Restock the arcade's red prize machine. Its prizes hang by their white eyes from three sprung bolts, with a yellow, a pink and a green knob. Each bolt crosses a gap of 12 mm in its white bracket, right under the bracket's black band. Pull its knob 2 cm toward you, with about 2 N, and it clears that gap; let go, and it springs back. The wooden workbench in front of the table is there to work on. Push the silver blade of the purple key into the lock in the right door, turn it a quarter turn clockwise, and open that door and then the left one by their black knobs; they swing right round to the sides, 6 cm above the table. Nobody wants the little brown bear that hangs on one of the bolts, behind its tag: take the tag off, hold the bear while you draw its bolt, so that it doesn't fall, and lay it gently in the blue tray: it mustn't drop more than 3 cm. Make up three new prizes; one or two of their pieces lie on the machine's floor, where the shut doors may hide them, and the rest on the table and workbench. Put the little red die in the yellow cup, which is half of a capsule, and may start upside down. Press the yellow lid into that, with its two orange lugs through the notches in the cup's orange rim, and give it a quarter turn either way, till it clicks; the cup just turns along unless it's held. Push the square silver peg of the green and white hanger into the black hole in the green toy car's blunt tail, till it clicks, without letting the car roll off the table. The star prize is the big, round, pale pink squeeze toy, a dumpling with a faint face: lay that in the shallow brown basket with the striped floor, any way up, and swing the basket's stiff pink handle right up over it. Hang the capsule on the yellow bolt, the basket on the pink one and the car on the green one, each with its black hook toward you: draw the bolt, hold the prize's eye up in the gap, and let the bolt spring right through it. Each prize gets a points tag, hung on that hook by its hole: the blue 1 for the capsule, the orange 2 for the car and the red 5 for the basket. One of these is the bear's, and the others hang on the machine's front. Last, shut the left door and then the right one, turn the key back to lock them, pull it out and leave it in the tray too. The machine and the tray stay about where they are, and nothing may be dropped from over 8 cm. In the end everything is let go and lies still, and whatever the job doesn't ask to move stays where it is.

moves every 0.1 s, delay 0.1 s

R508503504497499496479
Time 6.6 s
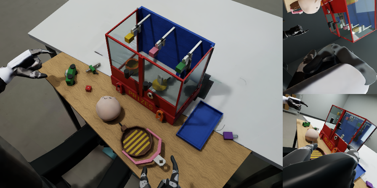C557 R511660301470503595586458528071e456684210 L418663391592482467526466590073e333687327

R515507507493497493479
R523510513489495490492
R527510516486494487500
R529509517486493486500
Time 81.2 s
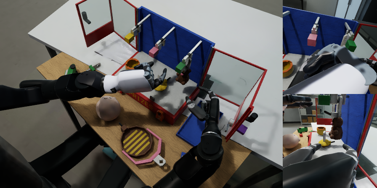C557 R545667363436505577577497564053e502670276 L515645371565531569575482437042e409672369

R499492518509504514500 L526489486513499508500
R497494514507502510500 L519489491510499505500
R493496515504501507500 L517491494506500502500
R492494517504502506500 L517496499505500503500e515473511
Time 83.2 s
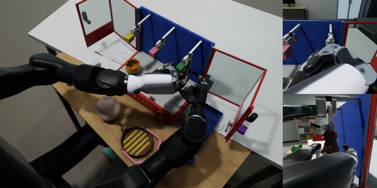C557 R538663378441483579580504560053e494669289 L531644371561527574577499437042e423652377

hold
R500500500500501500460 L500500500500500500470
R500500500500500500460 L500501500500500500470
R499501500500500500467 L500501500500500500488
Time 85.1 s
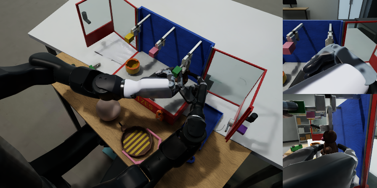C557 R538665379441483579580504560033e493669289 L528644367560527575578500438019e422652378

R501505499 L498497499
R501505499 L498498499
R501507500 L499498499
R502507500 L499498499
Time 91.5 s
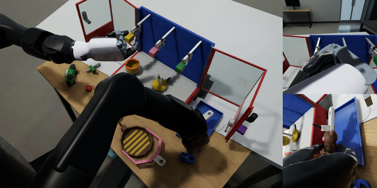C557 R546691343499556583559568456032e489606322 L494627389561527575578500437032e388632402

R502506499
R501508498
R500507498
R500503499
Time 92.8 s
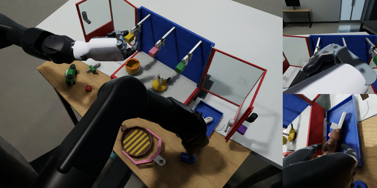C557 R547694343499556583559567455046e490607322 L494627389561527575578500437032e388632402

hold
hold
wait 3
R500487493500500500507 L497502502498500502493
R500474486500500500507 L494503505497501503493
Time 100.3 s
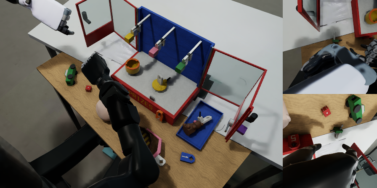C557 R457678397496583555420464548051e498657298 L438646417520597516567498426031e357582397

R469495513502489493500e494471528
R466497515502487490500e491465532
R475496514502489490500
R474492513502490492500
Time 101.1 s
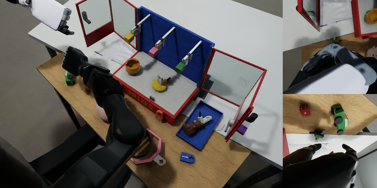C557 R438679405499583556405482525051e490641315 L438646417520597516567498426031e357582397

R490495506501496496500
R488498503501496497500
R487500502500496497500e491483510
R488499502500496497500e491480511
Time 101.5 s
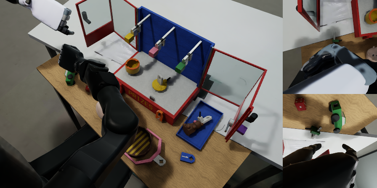C557 R435678407501582557403486521051e487636319 L438646417520597516567498426031e357582397

R490496504501496495500
R490495504501496496500
R490497502500497498500
R493500500e495490505
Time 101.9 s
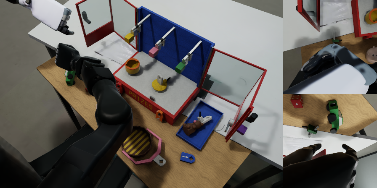C557 R433678408503582558402491518051e484631322 L438646417520597516567498426031e357582397

R495500499e497492503
R498499500
R497498500
R497499499
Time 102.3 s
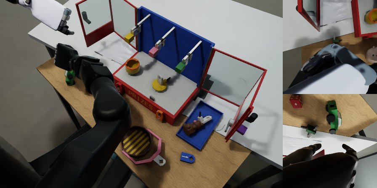C557 R432678408504582557402492517051e483629323 L438646417520597516567498426031e357582397

R497500499
R498500499
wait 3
R494511496500498501500
R489523492
R488530491500498500500
R489530490
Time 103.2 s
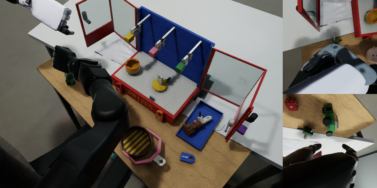C557 R429681407501581558401492514051e481631323 L438646417520597516567498426031e357582397

R490525493499499500500e490509501
R494515496e492503502
R498512500
R500511504
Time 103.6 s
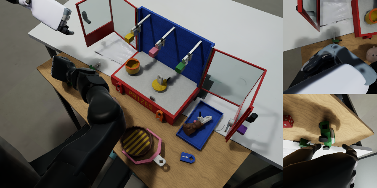C557 R426690405500582557401492512051e478635323 L438646417520597516567498426031e357582397

R501512504
R499512502
R499510501
R499510501
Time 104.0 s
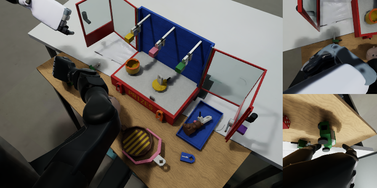C557 R426692407500581558401492512051e475637324 L438646417520597516567498426031e357582397

R500510501
R500510501
R500508500
R500505500
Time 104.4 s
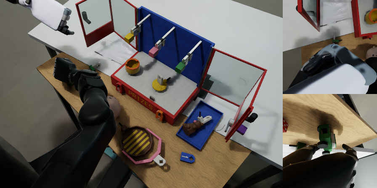C557 R426695407500581558401492513051e472639324 L438646417520597516567498426031e357582397

R500503499e496498502
R500503499
R501501500
hold
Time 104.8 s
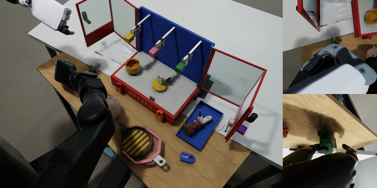C557 R426697406500582557401492513051e471640324 L438646417520597516567498426031e357582397

hold
hold
R501501500500500500460
R501501500500500500460
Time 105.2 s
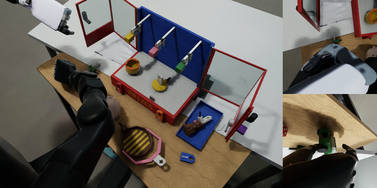C557 R426697407500582557401492512042e471640324 L438646417520597516567498426031e357582397

R500500500500500500470
R500500500500500500473
R500500500500500500473
R500500500500500500473
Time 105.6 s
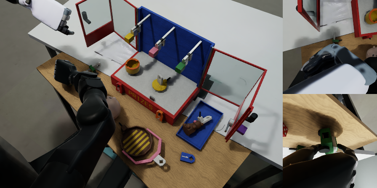C557 R426697407500582557401492512032e471639324 L438646417520597516567498426031e357582397

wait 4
R500486500 L502507500
R500472500 L504514501500500498500
R502466496498501505490 L506524501
R507468493496503508490 L506533500
R510476485493504511490 L507538500
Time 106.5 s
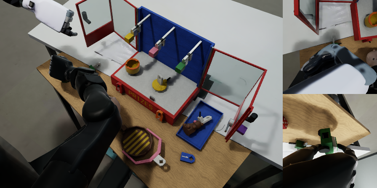C557 R424688405496584555402487513032e477634324 L440650419523596518567497426031e360585399

R511481479491504513490 L509540500498501501500
R514482476490505514490 L509541499
R517480475490505515490e536490483 L508542498
R521478476491506515490e537488481 L508541498
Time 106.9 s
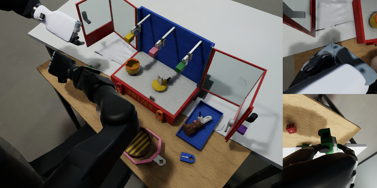C557 R425680396482588544407471521032e489630319 L444662420524596518567497426031e366592402

R525477478492506513490 L508540498
R520484487496505508490 L505528497
R520482489496505508490 L504527496e505523504
R520478484493506511490 L507528498e505527503
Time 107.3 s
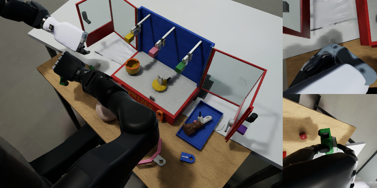C557 R432672389471588537414459531032e500627313 L447674420523596517567497426031e372600404

R517481486495504509490 L503527498
R521481487495505509490e522489483 L501530497
R522477484493506511490e524488479 L505529499
R519481486496504508490 L505524498
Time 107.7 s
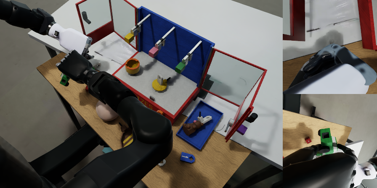C557 R437665383459586530424449540032e508625307 L449682421523596517567497426030e374607405

R521479487496505508490 L503520496499500502500
R522475484494506511490 L503518497499500503500
R520478486496505509490 L503514498e502514500
R522479486495505509490 L502509498e498511500
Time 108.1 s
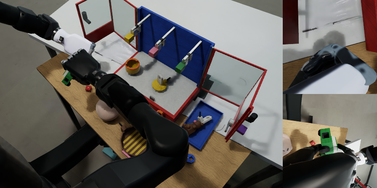C557 R443656377449582527434443549032e515622299 L451688420521596516567498426030e378612405

R522477483493506511490 L498506499
R520478485496505509490 L497505499
R521478484496505508490 L498503499
R523476482494505510490 L498503500
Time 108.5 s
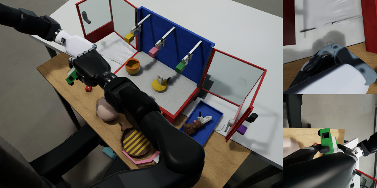C557 R449648371439576523445439558032e521620291 L452690420521596516567497426030e378614405

R521478485495505509490 L498503500
R522478485496505509490 L498502499
R521476481494505510490
R519479483495505509490
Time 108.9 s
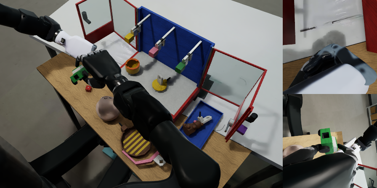C557 R456639365430568521459438566032e526617281 L452690420521597516567498426030e377615405

R521478483496505508490
R522475481495506510490
R521478484496505508490e508499471
R521478483496505508490e507501470
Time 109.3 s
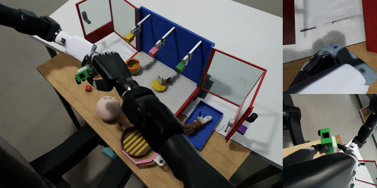C557 R463631358422560520472438574032e530613271 L452690420521597516567498426030e377615405

R522477481494506511490
R519480482495505509490
R519480484496505508490
R517481484496505508490
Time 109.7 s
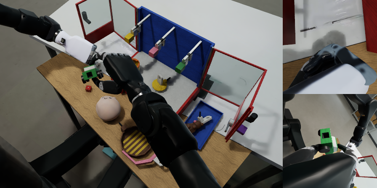C557 R469622352416550521485442580032e532612261 L452690420521597516567498426030e377615405

R516483485497505506490e502499476
R514486487497504504490e502502480 Le496504500
R509492492498502503490 Le496504500
R507494494499502503490
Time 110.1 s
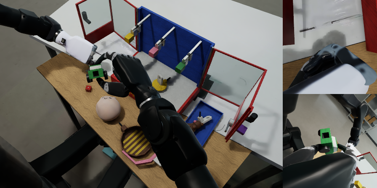C557 R474616347413543523495445583032e533611253 L452690420521597516567498426030e377615405

R506493494499502503490
R506493493499502502490
R505493494499501502490
R505493495499501502490
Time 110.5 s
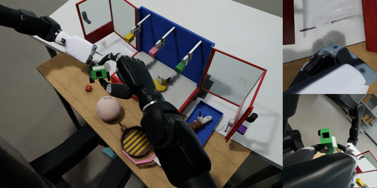C557 R476615345412540524499447585032e533610250 L452690420521597516567498426030e377615405

R505493495499501502490
R505493494499501502490
R503494496e500504494
R502496498e500505497
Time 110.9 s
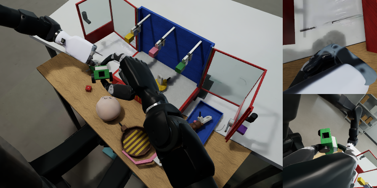C557 R478613343411538524502449586032e533609248 L452690420521597516567498426030e376616405

R500499498
hold
hold
hold
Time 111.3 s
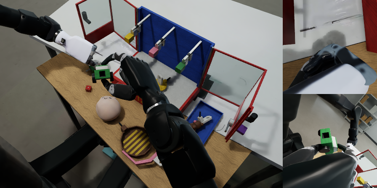C557 R478612343411538524502449586032e533610247 L452690420521597516567498426030e376616405

hold
hold
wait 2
L501508501
L502514502
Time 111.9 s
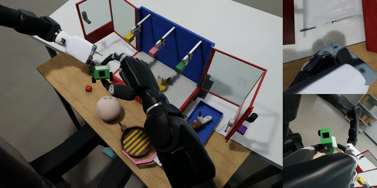C557 R478612343411538524502449586032e533610247 L452690420521597516567498426030e377616405

L502516500
L503514497
L503512497
L503510498
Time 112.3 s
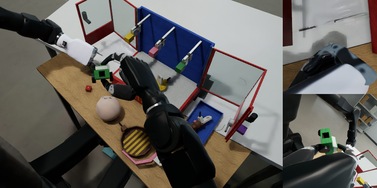C557 R478612343411538524502449586032e533610247 L451695421520597516568498427030e378620405

L503509498
L503508499
L503508498
L503508498
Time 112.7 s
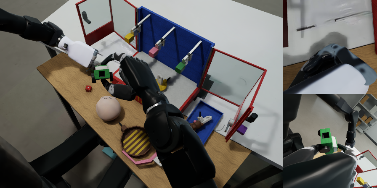C557 R478612343411538524502449586032e533610247 L452699421520597516568498427030e379622404

L503505498
L502502498e498505499
L502500498e497504500
hold
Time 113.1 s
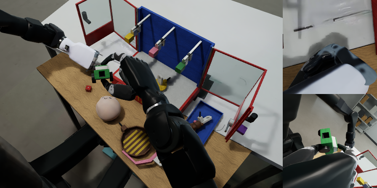C557 R478612343411538524502449586032e533610247 L453700421521597516567498426030e380624404

hold
hold
hold
L501499500500500500471
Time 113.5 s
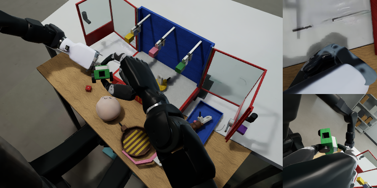C557 R478612343411538524502449586032e533610247 L453700420521597516567497426030e380625404

L501500500500500500471
L500500500500500500495
hold
hold
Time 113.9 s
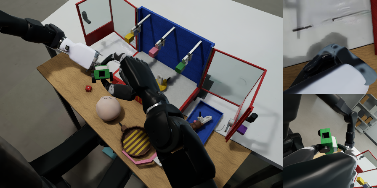C557 R478612343411538524502449586032e533610247 L453700420521597516567498426006e379624404

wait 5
L500485500
L500471500
L504462492504504496498
L509457485508509491498
L510459472509512489498
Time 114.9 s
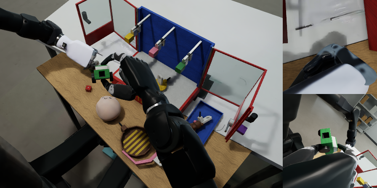C557 R478612343411538524502449586032e533610247 L452693417522596517564498423006e376619405

L510461466509513488498
L511461460509513488498
L512461459509513488498
L512461456509514488498e486491499
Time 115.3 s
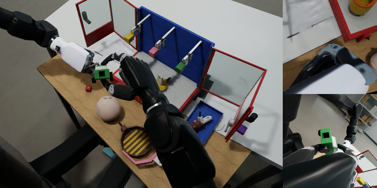C557 R478612343411538524502449586032e533610247 L456680403540589523549501413006e371612405

L512461455509513488498e487494499
L511462454508512488498
L509465453509512489498
L510463453509512488498
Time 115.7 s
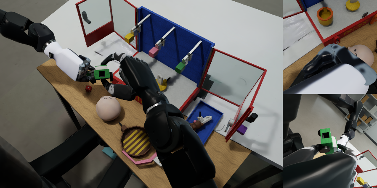C557 R478612343411538524502449586032e533610247 L460667385557578525533506406006e367609405

L511460452509513487498e499500500
L510461451509513487498e501503500
L508464452509511487498
L505469451509511489498
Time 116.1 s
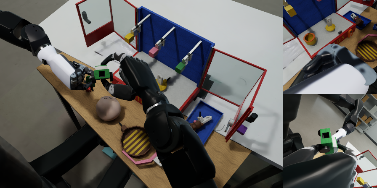C557 R478612343411538524502449586032e533610247 L464651367574562525520516403006e368607405

L506465449509512488498
L507459450510513486498e519495500
L506459451511513486498e522494500
L506458454510512485498
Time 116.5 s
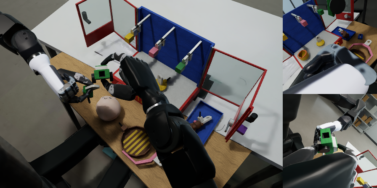C557 R478612343411538524502449586032e533610247 L466639349586546521509526404006e374605405

L506457455509511485498
L506453458509510484498
L505451460509511483498
L507449466509510483498
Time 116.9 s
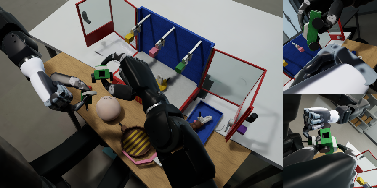C557 R478612343411538524502449586032e533610247 L468623334596525514504536407006e382600404

L509449471509509483498
L512448477510507482498e520482493
L514448481510506482498e519483492
L514456487509504485498
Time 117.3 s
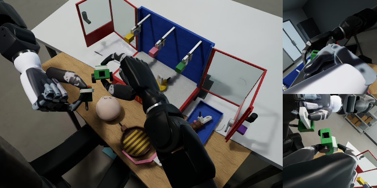C557 R478612343411538524502449586032e533610247 L472604324600501505504546412006e390593401

L513464492509502488498
L507479495506501493498
L502490496502501497498
L500497497
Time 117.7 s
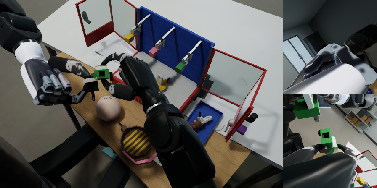C557 R478612343411538524502449586032e533610247 L476593322599487503509553416006e393588399

L500498498
L500498498
L500498498
L500499498
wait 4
L506497503498504499498
L512494506496507498498
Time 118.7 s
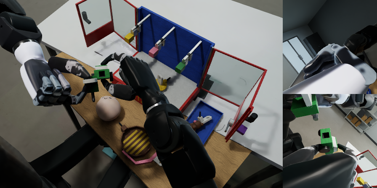C557 R478612343411538524502449586032e533610247 L476592321599486501508553416006e394588399

L512496508496503498498
L509504510
L505506508
L504507509e501517504
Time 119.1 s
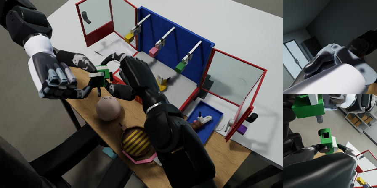C557 R478612343411538524502449586032e533610247 L479590324599483496506551414006e395591399

L504507508e501518504
L503508508
L501509507
L500509507
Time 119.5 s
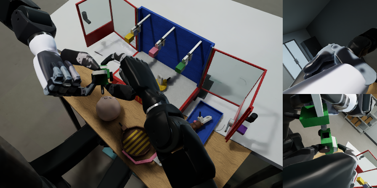C557 R478612343411538524502449586032e533610247 L480591326599483496505551414006e396595400

L500507506
L500504504e499511502
L500502503e499509502
L500503502
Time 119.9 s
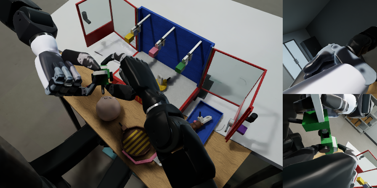C557 R478612343411538524502449586032e533610247 L480592327598483496505551414006e395597401

L500504502
L500503501
L500502501
hold
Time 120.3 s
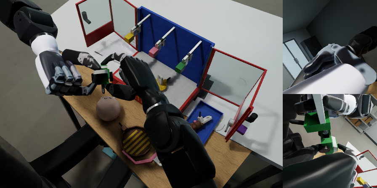C557 R478612343411538524502449586032e533610247 L480593327599483497505550414006e395598401

hold
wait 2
L499501498
L499502496
L499501497
